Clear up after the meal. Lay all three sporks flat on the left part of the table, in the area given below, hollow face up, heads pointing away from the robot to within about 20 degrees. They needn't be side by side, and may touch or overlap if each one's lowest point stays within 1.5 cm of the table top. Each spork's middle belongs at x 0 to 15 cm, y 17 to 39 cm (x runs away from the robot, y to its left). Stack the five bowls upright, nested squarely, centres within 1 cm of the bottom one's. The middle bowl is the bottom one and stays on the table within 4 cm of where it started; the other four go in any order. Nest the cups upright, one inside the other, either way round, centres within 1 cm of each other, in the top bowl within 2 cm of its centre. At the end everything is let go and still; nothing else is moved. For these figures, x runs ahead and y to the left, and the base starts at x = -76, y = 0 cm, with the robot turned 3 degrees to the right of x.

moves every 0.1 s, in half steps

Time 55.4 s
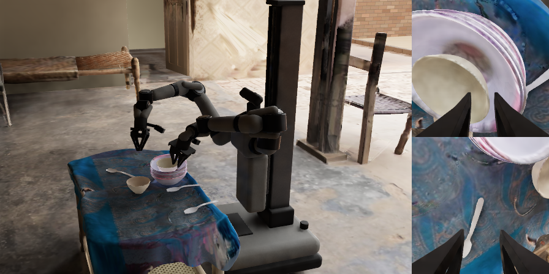C520 R426683706495594465491465407038e485636788 L468690683471594518579535449024e562625632

R509512436501490498500 L511470493
R512514435501488498500 L522466471494502498500
R509514430501488498500e474514448 L534472450489506496500
R509512436501490498500e475520452 L532474445488504498500
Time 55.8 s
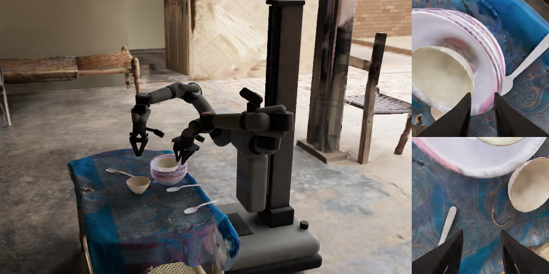C520 R427684692498593465499465406039e481636778 L473685678473595516577531445024e568624632

R511520445503490497500 L527488439486506498507
R507522452503492497500 L529504434484508497507
R508520446503492499500 L531512428482508497500
R509514463501494498500e486524472 L522510450488504498500
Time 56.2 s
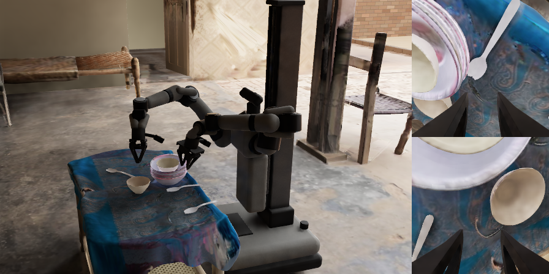C520 R428687684500594467503467406039e478637770 L478685667475596508574524437030e575625633

R507516477e487528490 L522508450488504498500
R499526491 L529512440486510498500
R495530494503500499500 L534516427482508497500
R500520494 L521508448488504498500
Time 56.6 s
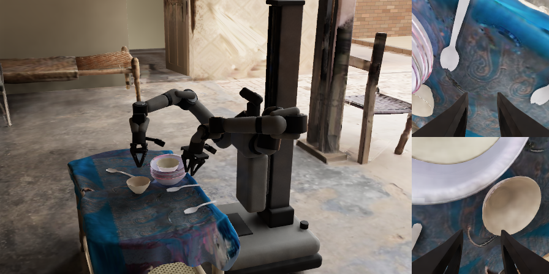C520 R430691679502594467506467406039e477641768 L483688655476597499570517430030e581626633

R499510496 L523510453488506498508
L527514439485510500508
L533518427484508499500
L522510450489504501500
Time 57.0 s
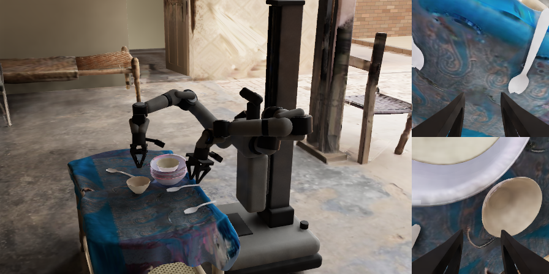C520 R430691679502594467506467406039e476641767 L488691644476597490565508424037e585628634

L521508459491506501500
L523510455489508501500
Re497512503 L522512450489506501500
Re497512503 L517508459491506501500
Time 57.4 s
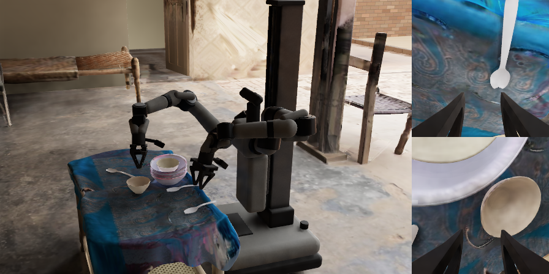C520 R430691678502594466506465406039e476642767 L492693636475595484560503420037e588629635

L516506469494504500500
R499500504 L510504480
L506510487497500501505
L505514491497502501505
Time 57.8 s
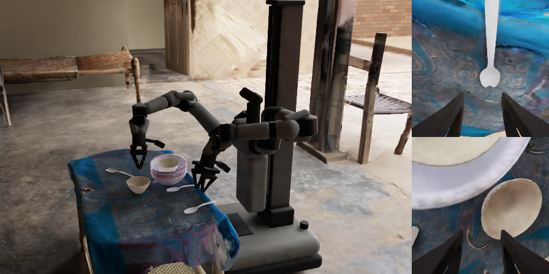C520 R430692679502594466506466406039e476643767 L494694632474595482559501419040e590629635

L507516492
L504512495
L504512495
L503510497498500499500
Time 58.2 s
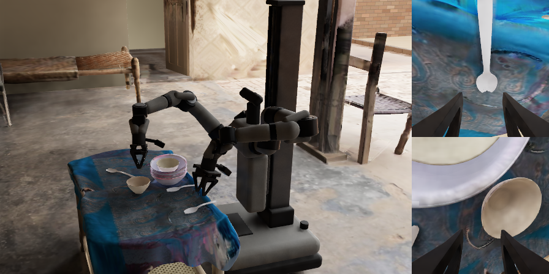C520 R430691679502594466506466406039e476643767 L494697631474595482558500418041e590629635

L504510495
L501508496
L501504496
hold
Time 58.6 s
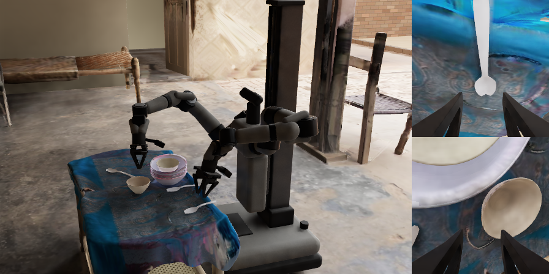C520 R430691679502594466506466406039e476643767 L495698631475595481557499418041e590630635

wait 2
L501522496499494502500
L503546497499492502500
L506554500
L502544501
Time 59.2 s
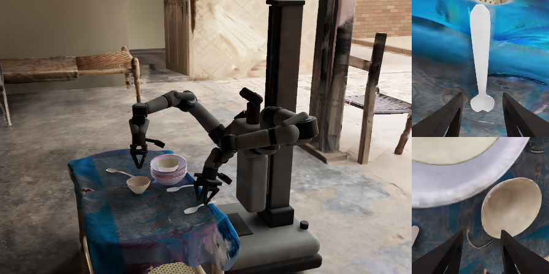C520 R430691679502594466506466406039e476643767 L495706630474595480560500420041e590631634

R499524491 L498528499500498500495
R495544482 L499522502501498498495
R498556479 L498514499500500500488
R505554476 L499512502500500500491
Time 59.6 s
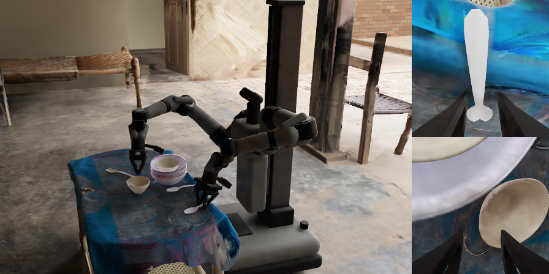C520 R429697676501594465506465406039e474649766 L495710629475594479562499421030e589631634

R504542489501500498489 L501510503500500500468
R499538496501502496489e496536501 L501510503501500498472
R498524499503500499466 L503502503503500499487
R501508496502498501473 L505502504503500499492
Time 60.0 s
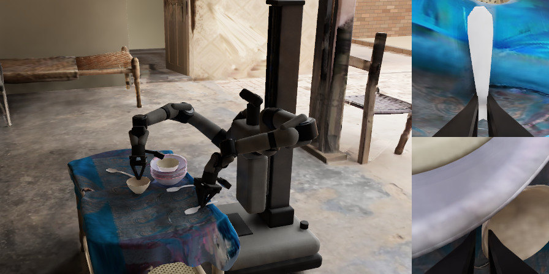C520 R429703675502594465504465406012e473657767 L495710629474594479562500421008e589632634

R501502496502498501488 L505502504501500498492
R501506498 L503504503501500498492
R501506498 L503504505
R501504498 L503502503
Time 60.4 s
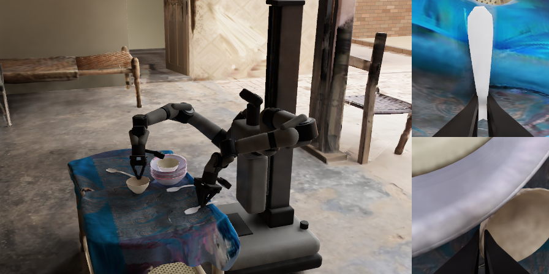C520 R429702675501594465505465406005e473657767 L495710629474594479562500421008e589632634

R501504498 L501486504
R501504498 L501468503
R501490498 L473464494498504499492
R501474498 L440466483497508501492
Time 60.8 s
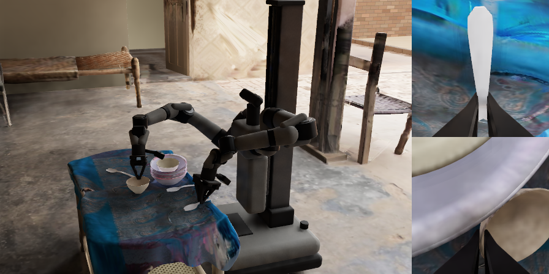C520 R429702674501594465505465406005e473657767 L494706629475595481561500421008e589632634

R501470498 L444476491500508500492
R504446501 L444488499501510498492
R507428504 L433492494500510500492
R505418506e512434502 L426496489499510502492
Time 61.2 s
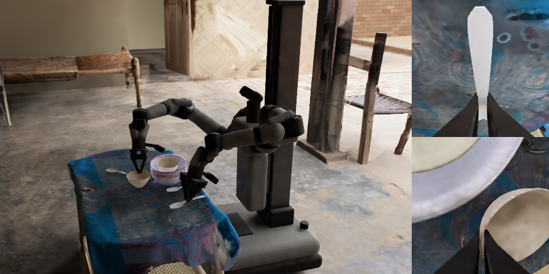C520 R430694675502595468504468405005e474651766 L480703627473595482556500417008e574628629

R512418510e516432509 L432502495500512500492
R517416514 L431502493501510498492
R524416512 L427500492500510500492
R534436525 L426502496500510500492
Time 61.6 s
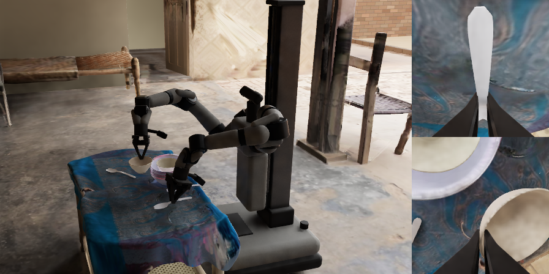C520 R433681677502594467505467406005e476642768 L468703625473595483552500414008e562629627

R547450538 L428502494500510500492
R549458543 L428502494500510500492
R549470545e528482563 L430502495501510498492
R553480546e530488566 L430502495501512498492
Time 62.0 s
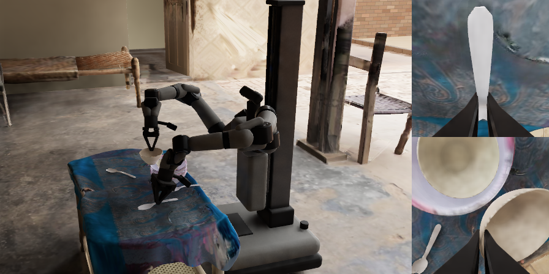C520 R444674687502595468505468405005e481639781 L452702622472595485545499411008e546634627

R556486547 L428502496500512500492
R549488543 L434504498500510500492
R541494536 L443506501501508498492
R535498530 L454504500502506501492
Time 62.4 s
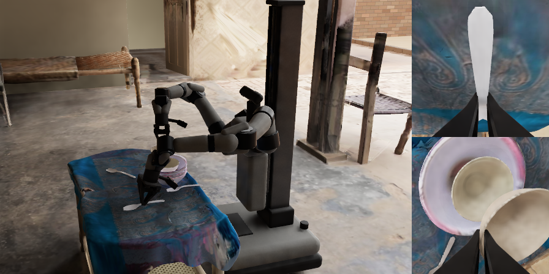C520 R454675694502594467505467406005e486641792 L439703620471595486540499408008e533639629

R528498525 L462502501502506501492
R521496521 L471502499
R511502512 L475502500
R505508506 L480500502500504500492
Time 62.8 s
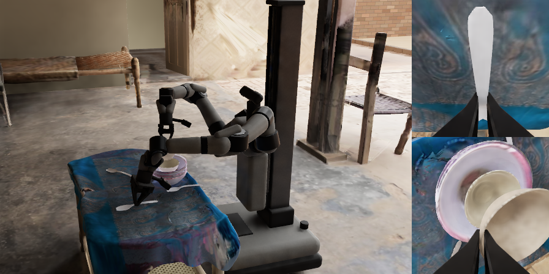C520 R457675698502594467505467406005e488643796 L434703620471595487538499407008e527641631

R504510501 L484500499
R503510499 L486500498
R503508499 L488500498
R503508499 L489500501502502501492
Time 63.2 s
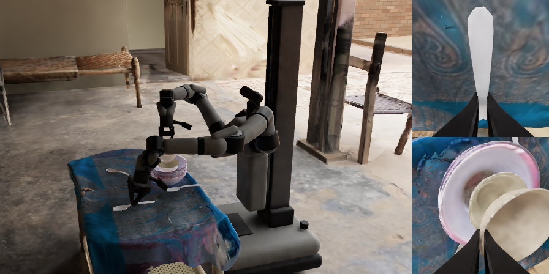C520 R457678698501595468505468405005e488643797 L431703619471595487537499407008e524643632

R503506499 L487500500
R503504497 L492500500501502498492
R503500497
R501496496
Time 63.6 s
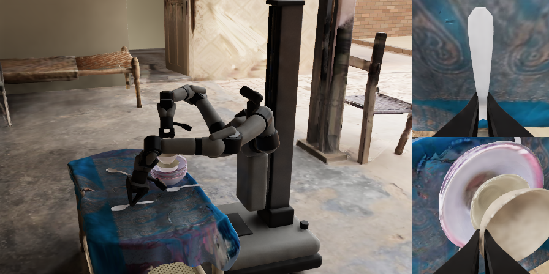C520 R457680698501595468505468405005e488644797 L430703620471595488536499407008e522644634

R501494496e503490503
R501494496
R503494499
R501492498
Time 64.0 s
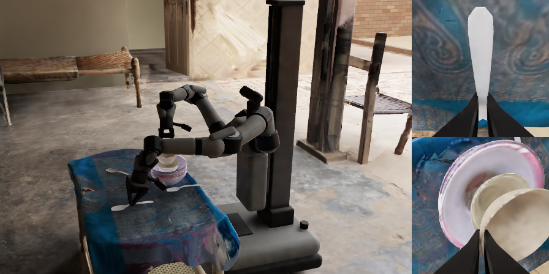C520 R457680698502594467504467406005e488644797 L430703619471595488536499407008e522644634

R503494499
R503496499
hold
hold
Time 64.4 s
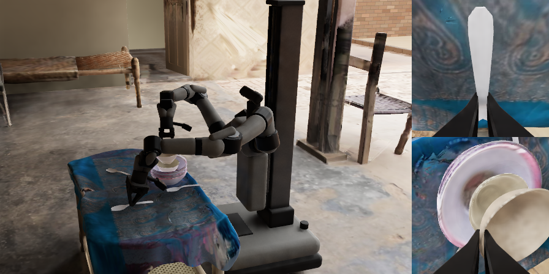C520 R457680698501594466505466406005e489644798 L430703620471595488535499407008e521644634

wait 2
R502514501 L500512500
R504530501 L498526499
R503538503 L497532501
R499536504 L497530501
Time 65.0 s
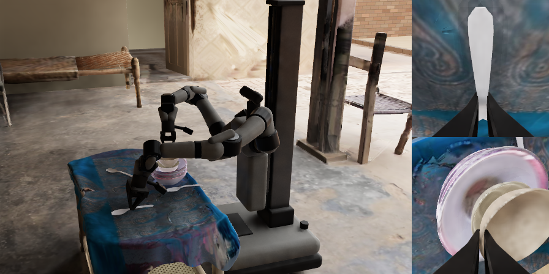C520 R459684698501594466506466406005e489645798 L429708620471595489535499406008e521646633

R497522501 L497518503
R497512501 L498514499
R497508501 L501510498499500502518
R497506503 L501508498500500500518
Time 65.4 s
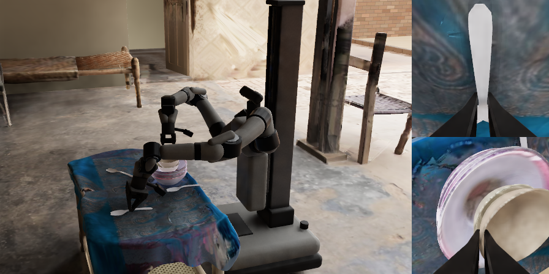C520 R459686698501594466506466406005e489646798 L428709621470595489534500406011e521647632

R497504503500500500521e503490499 L503506497500498500515
R497504501500500500521e501488498
R497500501502500501516 L498496499
R498496499 L498494499
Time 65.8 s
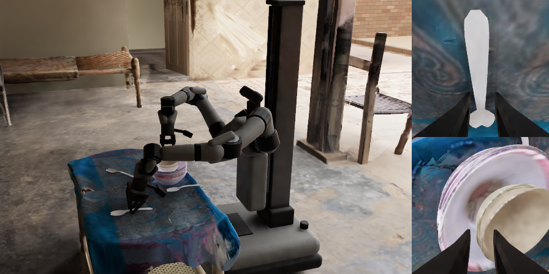C520 R458687698502594466505466406024e489645799 L429711621470595489535500406025e521648632

L498496499
hold
hold
L500478500
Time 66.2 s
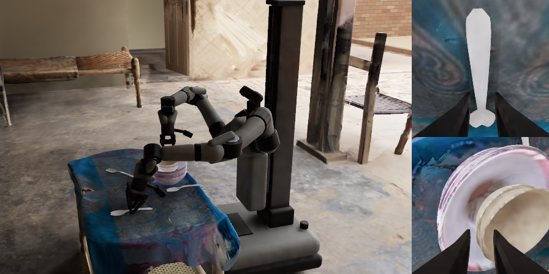C520 R458687698502594466505466406024e489645799 L429711621470595489535501406025e522647632

L500462500
R500480508 L524446518502500501500
R500460515 L547442538504500501500
R489450530498504499500 L554454542505500504500
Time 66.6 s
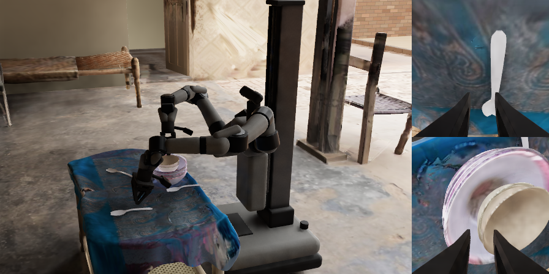C520 R459685699502594467506467406024e489644799 L433704627470595492534503406025e527642631

R477452545497508501500 L553468531505496506500
R475458553498510499500 L555484532505496504500
R474470557498512499500 L554486534506498502507
R468482561496514499500 L552482535505498504507
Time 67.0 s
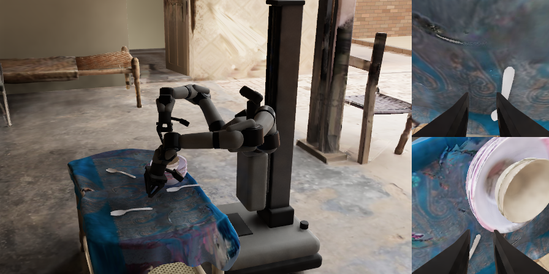C520 R453677710499594466499466406024e493647805 L446700637468595497535509407030e541635627

R464492566497516497500 L549480536505498504500
R474494544498512499500 L533486521
R476494543498510499500 L532488518503498503500
R470496556500512500500 L542488532505496504500
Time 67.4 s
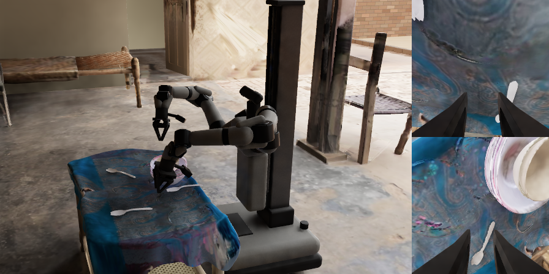C520 R448675720496594465492465407024e496651809 L454699643466594500536513408031e550632627

R460494569498516499500e519516525 L553486544508500502500
R476496545499510497500e514504517 L530484524
R479490541500510500500 L531486520503498503505
R474482550499510504500 L542490534505496504505
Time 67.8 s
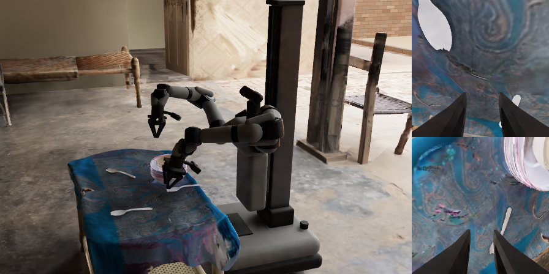C520 R442675730494594465484465408024e499654813 L462697650465594503536517408034e559629627

R462488568497514501500 L553488546507500504500
R475496547498512499500 L528486524
R478496543498510499500 L528486524505498504500
R473496554498512499500 L542486534507496504500
